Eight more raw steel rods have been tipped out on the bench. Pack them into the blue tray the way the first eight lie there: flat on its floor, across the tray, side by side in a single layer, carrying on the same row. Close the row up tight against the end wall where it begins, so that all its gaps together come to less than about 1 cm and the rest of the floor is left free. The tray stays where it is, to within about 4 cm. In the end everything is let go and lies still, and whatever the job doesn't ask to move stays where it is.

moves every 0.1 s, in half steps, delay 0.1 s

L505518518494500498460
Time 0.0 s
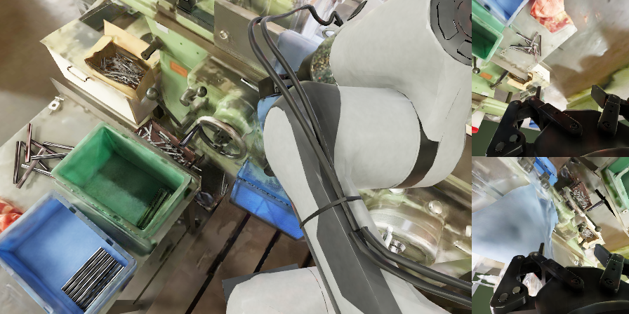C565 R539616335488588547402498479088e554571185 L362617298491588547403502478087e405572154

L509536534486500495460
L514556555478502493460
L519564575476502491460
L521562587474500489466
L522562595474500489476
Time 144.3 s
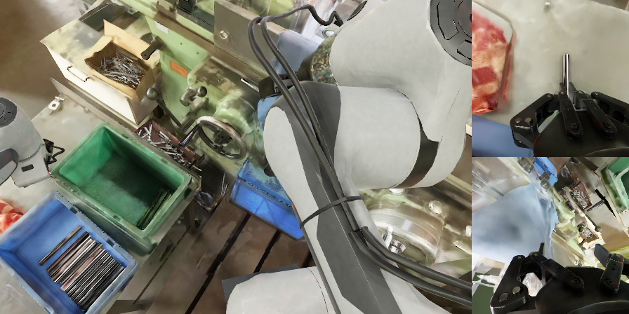C565 R539616335488588547402498479087e554571185 L392712328480598506530500595012e400556255

L490412504504476502490
L488386504508464504490
L490372498512454504490
L494368492514450505490
L501370480514448505490
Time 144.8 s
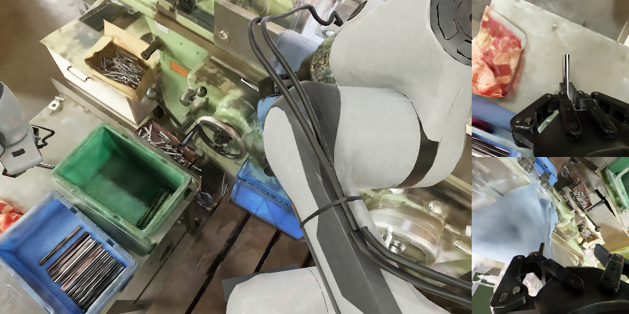C565 R539616335488588547402498479087e554571185 L389697329476597506514498599012e397551244

L505374470514446503490
L514386451514446503490
L525396433514446503490
L535426417512450500490
L542450410512452498490
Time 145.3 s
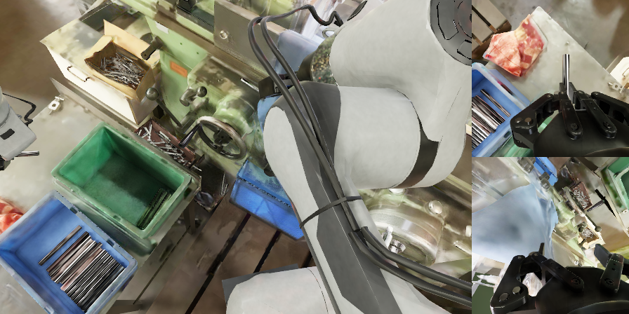C565 R539616335488588547402498479087e554571185 L391673321471596504478489597012e392545222

L539472419510460498490
L541492420508462496490
L545504420508460496490
L543510428508464496490
L547518426508462494490
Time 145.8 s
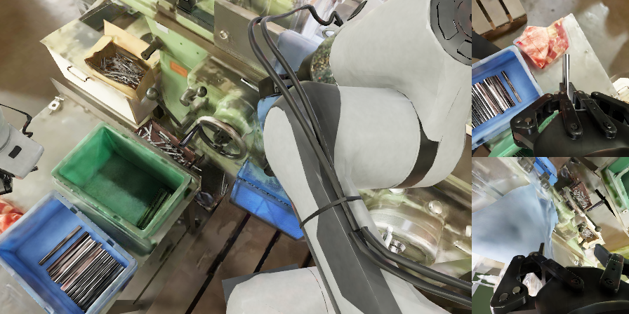C565 R539616335488588547402498479087e554571185 L396670307470595502458485589011e389545208

L549522426508462494490
L545522434506464494490
L545526436506464494490
L544528444504466494490
L542528450504468494490
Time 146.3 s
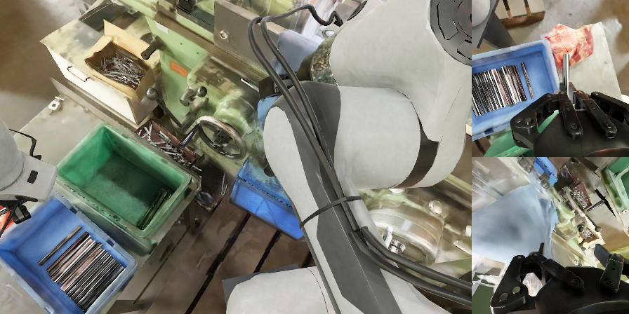C565 R539616335488588547402498479087e554571185 L403675293471596498439483578011e389545202

L540524460504474494490
L531516479504482496490
L528516489506484494490
L528516495506486494490
L530518497506486494490
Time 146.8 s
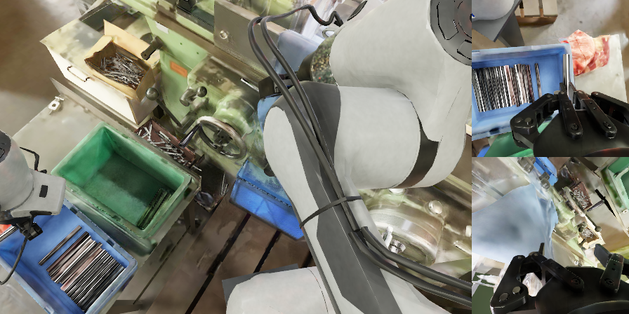C565 R539616335488588547402498479087e554571185 L406679285471595494429483568011e389546200

L532520499506488492490
L534520501506488492490
L534522503506490492490
L532522503506490492490
L532520505504490492490
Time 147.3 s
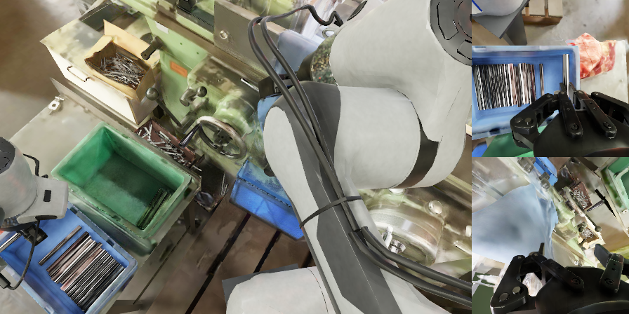C565 R539616335488588547402498479087e554571185 L407681282471595493425482564011e389546200

L530518507504492492490
L528514511504496494490
L527512515504498494490
L527512515504498494490
L525510517504498494490
